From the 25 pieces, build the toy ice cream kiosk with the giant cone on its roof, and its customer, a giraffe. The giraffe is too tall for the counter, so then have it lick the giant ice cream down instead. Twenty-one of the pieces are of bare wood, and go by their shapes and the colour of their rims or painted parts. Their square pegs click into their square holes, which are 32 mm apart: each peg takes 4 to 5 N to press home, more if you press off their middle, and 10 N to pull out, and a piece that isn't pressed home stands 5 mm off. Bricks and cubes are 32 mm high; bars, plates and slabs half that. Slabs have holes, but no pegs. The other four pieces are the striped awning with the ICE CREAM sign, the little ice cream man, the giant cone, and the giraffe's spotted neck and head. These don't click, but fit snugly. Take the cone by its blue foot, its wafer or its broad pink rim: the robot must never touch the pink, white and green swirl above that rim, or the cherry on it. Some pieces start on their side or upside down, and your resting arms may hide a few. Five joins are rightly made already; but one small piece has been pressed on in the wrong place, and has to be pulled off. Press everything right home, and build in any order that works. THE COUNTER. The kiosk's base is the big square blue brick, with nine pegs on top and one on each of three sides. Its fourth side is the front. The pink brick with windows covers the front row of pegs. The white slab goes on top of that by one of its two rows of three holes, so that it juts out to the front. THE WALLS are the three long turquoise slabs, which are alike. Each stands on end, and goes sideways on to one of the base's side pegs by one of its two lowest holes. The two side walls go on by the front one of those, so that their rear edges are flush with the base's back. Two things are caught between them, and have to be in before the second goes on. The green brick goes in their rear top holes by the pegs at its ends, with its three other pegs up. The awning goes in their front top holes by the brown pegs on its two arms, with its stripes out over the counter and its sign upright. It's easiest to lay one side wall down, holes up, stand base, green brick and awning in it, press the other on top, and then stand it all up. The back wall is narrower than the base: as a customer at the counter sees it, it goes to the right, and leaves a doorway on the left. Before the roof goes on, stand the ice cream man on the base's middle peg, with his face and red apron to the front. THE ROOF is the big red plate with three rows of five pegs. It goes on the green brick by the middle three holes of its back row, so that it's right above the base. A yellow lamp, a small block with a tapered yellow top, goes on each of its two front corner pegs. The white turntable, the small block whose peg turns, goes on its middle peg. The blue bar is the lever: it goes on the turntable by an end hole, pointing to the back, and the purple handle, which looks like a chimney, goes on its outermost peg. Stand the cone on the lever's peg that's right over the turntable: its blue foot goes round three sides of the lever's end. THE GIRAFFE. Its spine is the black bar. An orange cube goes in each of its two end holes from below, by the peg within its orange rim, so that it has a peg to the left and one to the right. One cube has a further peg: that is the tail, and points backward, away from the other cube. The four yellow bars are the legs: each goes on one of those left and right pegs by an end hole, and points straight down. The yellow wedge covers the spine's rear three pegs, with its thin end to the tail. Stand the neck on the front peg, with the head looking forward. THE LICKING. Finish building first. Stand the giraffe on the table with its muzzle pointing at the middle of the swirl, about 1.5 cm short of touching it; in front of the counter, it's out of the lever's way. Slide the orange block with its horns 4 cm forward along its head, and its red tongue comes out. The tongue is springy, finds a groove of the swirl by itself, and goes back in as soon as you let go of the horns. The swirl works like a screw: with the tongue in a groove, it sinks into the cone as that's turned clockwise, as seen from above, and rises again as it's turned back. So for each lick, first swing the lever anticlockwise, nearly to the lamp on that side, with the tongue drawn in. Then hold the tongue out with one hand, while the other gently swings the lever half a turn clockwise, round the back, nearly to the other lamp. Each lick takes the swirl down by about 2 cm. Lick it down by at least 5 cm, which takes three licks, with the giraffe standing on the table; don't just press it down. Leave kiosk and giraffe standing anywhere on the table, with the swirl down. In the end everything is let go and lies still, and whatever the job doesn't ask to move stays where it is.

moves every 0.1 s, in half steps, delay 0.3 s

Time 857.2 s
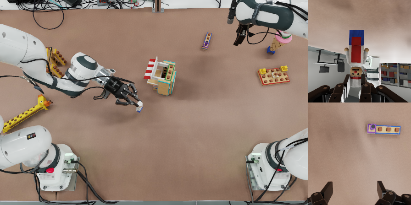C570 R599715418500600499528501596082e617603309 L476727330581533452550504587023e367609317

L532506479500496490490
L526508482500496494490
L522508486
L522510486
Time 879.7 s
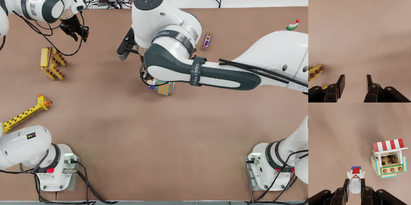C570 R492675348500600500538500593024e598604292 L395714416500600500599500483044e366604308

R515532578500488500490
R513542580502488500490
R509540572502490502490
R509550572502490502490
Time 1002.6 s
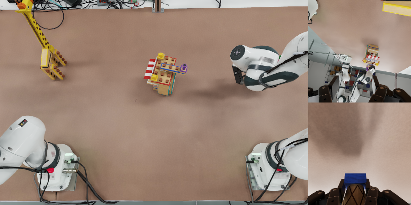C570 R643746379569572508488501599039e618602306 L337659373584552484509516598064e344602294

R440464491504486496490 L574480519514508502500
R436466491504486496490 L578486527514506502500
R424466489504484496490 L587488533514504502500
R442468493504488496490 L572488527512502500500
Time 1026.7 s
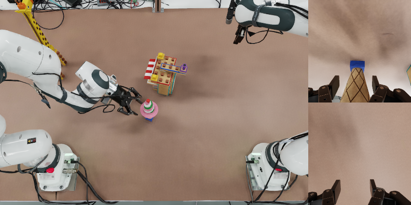C570 R600717419504600499530500596057e620604311 L473747331565571472539500592064e378605311

R492486496502496508500
R492486496502496508500
R492486496502496508500
R492486496502496508500
R494486496502498508500
R496490496
R496494496
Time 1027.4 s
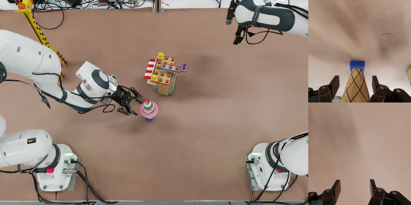C570 R599716420502600499529500596057e621603310 L473747331565571472539500592064e378605311

R494498496
R492500498
R494500500
R496500500
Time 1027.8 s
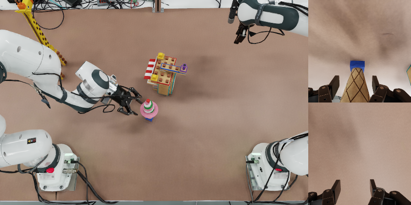C570 R600715419500600500529500596057e621603309 L473747331565571472539500592064e378605311

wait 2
L518516492500502500500
L536534485
L536534487
L544546485
L546552489
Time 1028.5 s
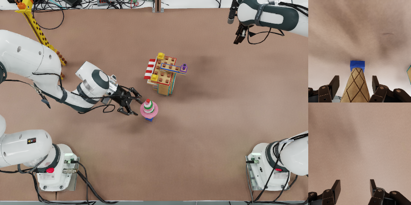C570 R599715419500600500529500596057e621603309 L474747331565571472539500592064e378606311

L538548493
L538550495
L534548495
L532546497
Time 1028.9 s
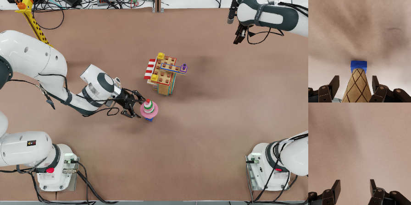C570 R599715419500600500528500596057e621603309 L478750328564572472540501592064e380609315

L530542494
L528540494
L526538494
L524538496
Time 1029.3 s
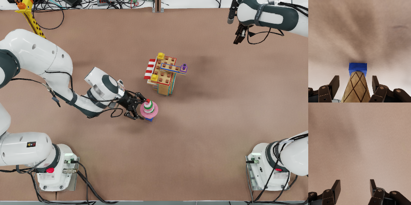C570 R599715419500600500528500596057e621603309 L482754327564571472539501592064e382613320

L522538496
L518536496
L516532496
L512530498
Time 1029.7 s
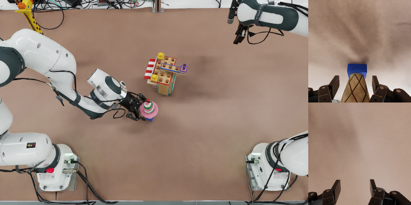C570 R599715419500600500528500596057e621603309 L484755326565571472539501592064e382615323

L510528498
L510526500
L508526500
L508526498
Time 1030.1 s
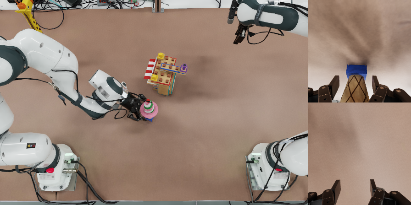C570 R599715419500600500528500596057e621603309 L485756326565571472539501592064e383617325

L508526498
L508526498
L508526498
L508526498
L508526498502502500490
L510524494500502498490
L508520490498500498490
L506516490
L504512490
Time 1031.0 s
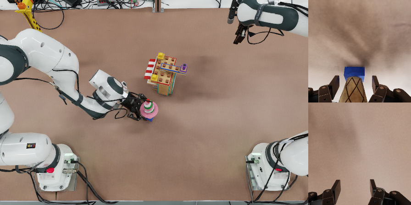C570 R599715419500600500528500596057e621603309 L485757327565571473540499592054e383618326

L504510490
L504510490
L504510490
L504510490
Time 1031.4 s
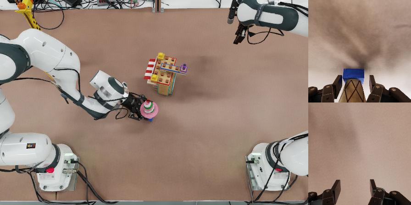C570 R599715419500600500528500596057e621603309 L485758327565571473539499592054e383619327

L504510490
L504510490498502500460
L504508490498502500460
L504506494498502500460
L502504496498502500461
L502504496498502500461
L502504496498502500461
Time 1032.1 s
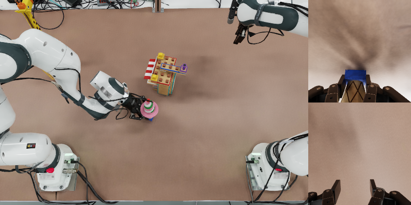C570 R599715419500600500528500596057e621603309 L485759327565571472540499592040e383620328

L502504496
L502504496
L502504496
L502504496
L502504496
L500504496
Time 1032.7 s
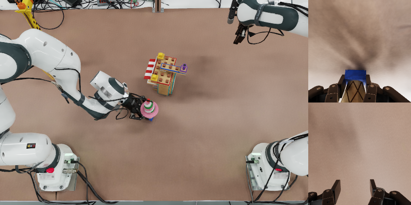C570 R599715419500600500528500596057e621603309 L486759327565571472540499592040e383620328

L500496496
L500488496
L500468496
L500448496
L500414496
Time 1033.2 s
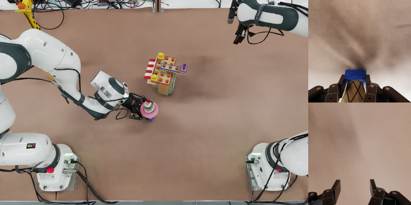C570 R599715419500600500528500596057e621603309 L486759327565571472540499591040e383620328

L494384498
L484358498502498502490
L468346493504498506490
L454348489506496510490
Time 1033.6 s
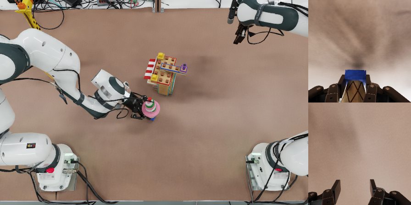C570 R599715419500600500528500596057e621603309 L490752327567568471540500592040e382615323

L446356487506494514490
L442368493506490516490
L446374499508488518490
L456376513510484516490
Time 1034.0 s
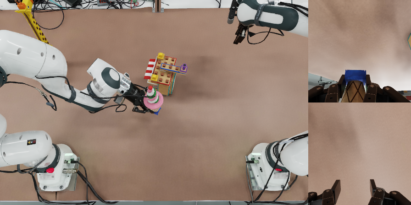C570 R599715419500600500528500596057e621603309 L493727327570564469540500592040e382603300

L468370527510482512490
L487380552506482508490
L503390572504482504490
L513422586500486504490
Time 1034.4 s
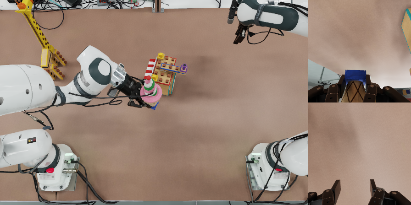C570 R599715419500600500528500596057e621603309 L489709329568568473537500593040e388597269

L517450592498490502490
L516470594496490502490
L524486596494492500490
L532494597492492498490
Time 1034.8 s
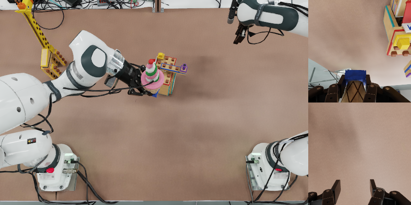C570 R599715419500600500528500596057e621603309 L491695340569570481530497595040e390597261

L536494595492494496490
L540496595490496494490
L542498597490496494490
L542498595490496494490
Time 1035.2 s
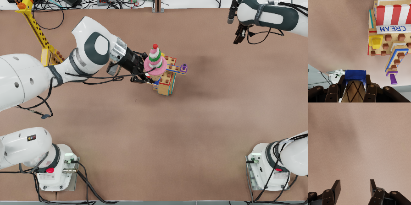C570 R599715419500600500528500596057e621603309 L494694353568572484527496596040e387597275

L543508585490496492490
L539516571492498494490
L533522555492498496490
L525514534494498498490
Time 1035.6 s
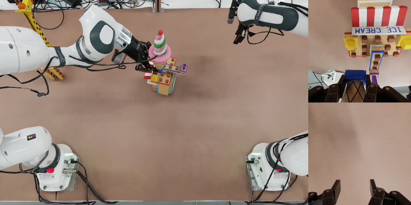C570 R599715419500600500528500596057e621603309 L498694367568571484525497597040e380600297

L520514522
L512514514
L508516512
L506516510
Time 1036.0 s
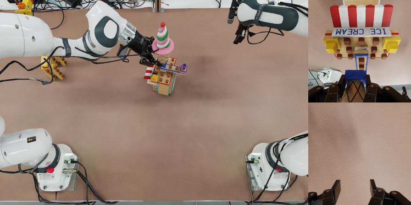C570 R599715419500600500528500596057e621603309 L502698374571569482526499597040e377605310

L504510508
L504510506
L504510506
L504512506
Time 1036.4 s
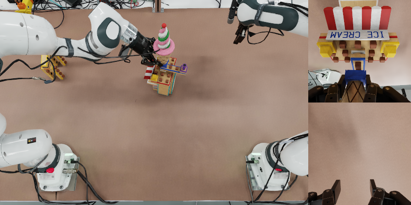C570 R599715419500600500528500596057e621603309 L502702375570569482525499597040e377607314

L504510506
L502508504
L502504504
L502500504
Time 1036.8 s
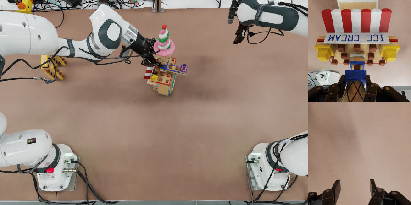C570 R599715419500600500528500596057e621603309 L503704376570569482525499597040e377608315

L502496504
L502496504
L502494504
L500494504
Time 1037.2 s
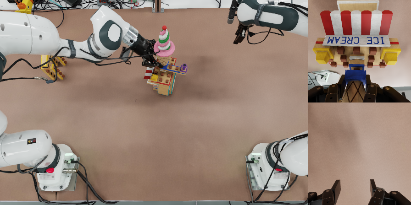C570 R599715419500600500528500596057e621603309 L503705376570569482525500597040e377609316

L500496504
L500496504
L500496504
L500496504
L500496504
L502496502
L502496502
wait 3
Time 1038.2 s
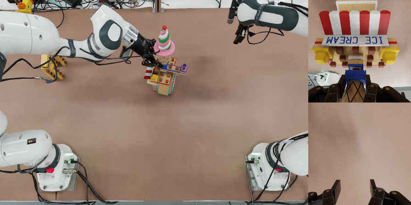C570 R599715419500600500528500596057e621603309 L503705376570569483525499597040e377609316

hold
L500504498500500502490
L502508498502500504490
L502508498
L502506498
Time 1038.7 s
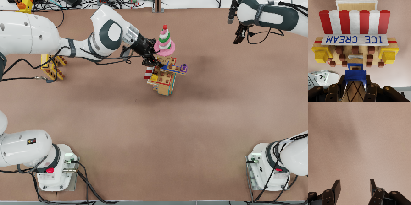C570 R599715419500600500528500596057e621603309 L503705376570569483525499597040e377609316

L500504500
L500504502
L498506502
L498506502
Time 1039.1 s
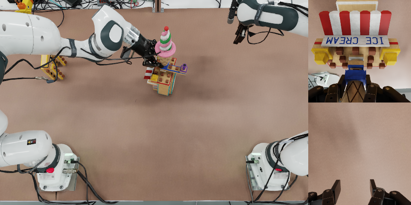C570 R599715419500600500528500596057e621603309 L503706376569570483525499597040e378609316

L500506500
L500504500
L500504500
hold
L500504500
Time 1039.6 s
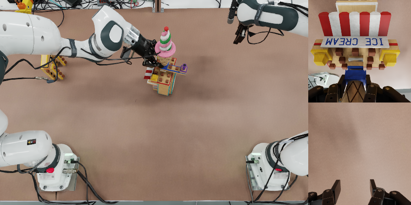C570 R599715419500600500528500596057e621603309 L503706376569570483525499597040e378609317

L500504500
L500504500
L498504500
L498504500
L498504500
L498504498
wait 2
L500504498
L498504498
L498504498
L498504498
L498506498
L498506498
L498508498
L498510498
L498514498
L496518498
L496522498
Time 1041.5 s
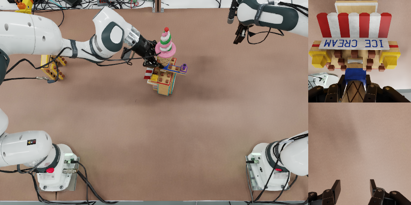C570 R599715419500600500528500596057e621603309 L504707377569570483524499597040e378610317

L496524498
L496528498
L496528498
L496528498
L496528498
L496528498
L496528498
L496528498
L496528498
L496528498
L494516498
L494502496
L494498496
L494492496
L494488496
L494486496
L494484496
L494482496
L494482496
L494482494
L492484494
L492486492
L492488492
L492488492
L492490492
L492490492
L492492492
L492492492
L492494492
L492494492
L492496492
L492496492
L492496492
L492498492
L492498492
L492498492
L492498492
L492500492
L492500492
L492500492
L494498494
L494498496
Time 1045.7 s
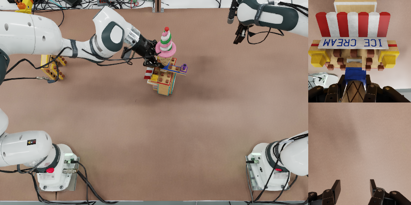C570 R599715419500600500528500596057e621603309 L504707377569570483524499597040e378610317

L494498496
L494498496
L494500496
L494500496
L494500496
L494500496
L494502496
L494502496
L494504496
L494506496
L494510496
L494514496
L494518496
L494522496
L494526496
L494530496
L494530496
L494530496
L494530496
L494530496
L494530496
L494530496
L494530496
L494530496
L496514498
L500498500
L500494500
L500490500
L500486500
L500482500
L498480498
L496480496
L494482496
L494484496
L494486498
L494486498
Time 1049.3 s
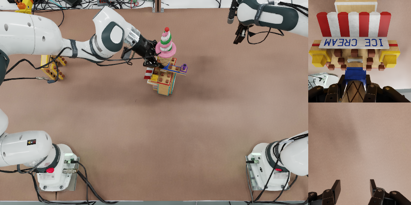C570 R599715419500600500528500596057e621603309 L504707376569571484525499597040e378609317

L496486496
L496486496
L496486496
L496486498
L496488498
L496488498
L496490498
L498490498
L498492498
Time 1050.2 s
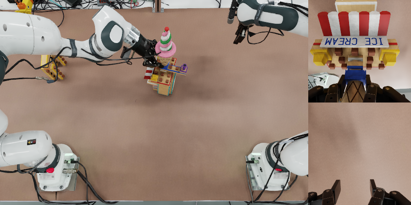C570 R599715419500600500528500596057e621603309 L503706376569571483525498597040e378609316

L498492498
L498492498
L498492498
L498492498
L498492498
L498494498
L500496498
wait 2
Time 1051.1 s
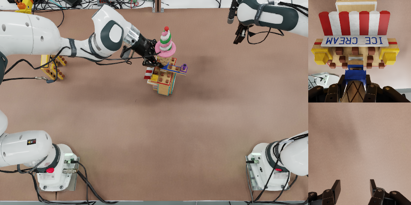C570 R599715419500600500528500596057e621603309 L503705376569571483525498597040e378609316

hold
hold
L496502496504500500490
L494502494512500498490
L490502494518500496490
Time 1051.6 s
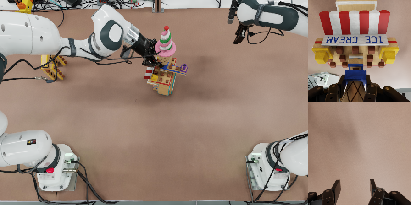C570 R599715419500600500528500596057e621603309 L503705376569571483525499597040e378608315

L490504496522500496490
L488510500522500496490
L492512502518500498490
L494512506514500498490
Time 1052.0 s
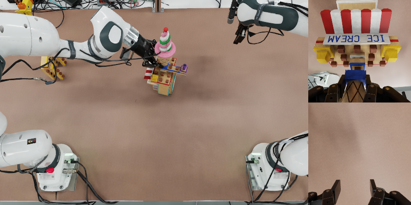C570 R599715419500600500528500596057e621603309 L503704375570570486525495597040e377607314

L498512508510500498490
L500508510508502498490
L502508508508502498490
L502508508506502498490
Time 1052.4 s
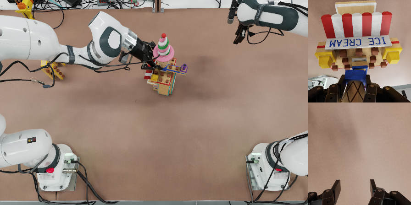C570 R599715419500600500528500596057e621603309 L502706374570570490524490597040e377606312

L502510508506502498490
L504510508506502498490
L506510510506502498490
L508510510506502498490
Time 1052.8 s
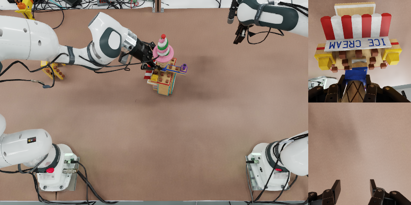C570 R599715419500600500528500596057e621603309 L501706374570571490524489596040e377606312

L510510512506502498490
L512510514506502498490
L516510514506502498490
L518510516
L520510516504502498490
L520510518502502500490
L520510520498502500490
L522510520494502500490
L520510518490502502490
L520512516488502502490
L520514516488502502490
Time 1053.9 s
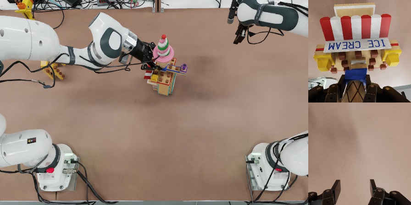C570 R599715419500600500528500596057e621603309 L501707374570571490524490597040e378606312

L522514516488504500490
L522516516490504500490
L520518516492504498490
L520522514
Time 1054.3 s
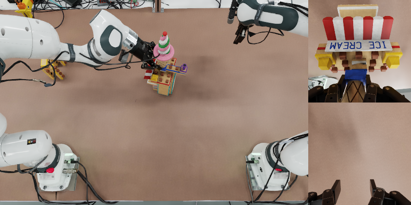C570 R599715419500600500528500596057e621603309 L501707374568572486523496597040e378607313

L518524512
L516526512
L514528510
L514530510
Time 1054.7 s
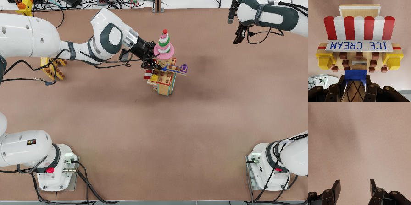C570 R599715419500600500528500596057e621603309 L501707375568571485524498597040e378608314

L514530510
L514530510
L514530510
L514530510
L512530508
L512530508
L510530508
L510530508
L510530508
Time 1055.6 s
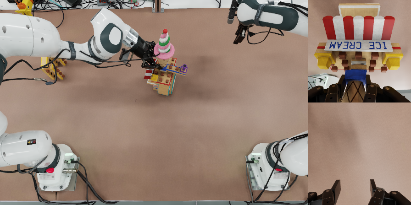C570 R599715419500600500528500596057e621603309 L502707375569571484524499597040e378608314

L506514504500502500490
L500498500500500500490
L500494500
L500490500
L500486500
L500482500
L504482504
L508482508500504500490
L510484508
L508488506
L506494506
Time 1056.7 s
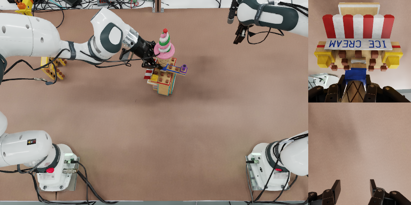C570 R599715419500600500528500596057e621603309 L502706375569571484524498597040e378608314

L504498504
L504500504
L504500504
L504500504
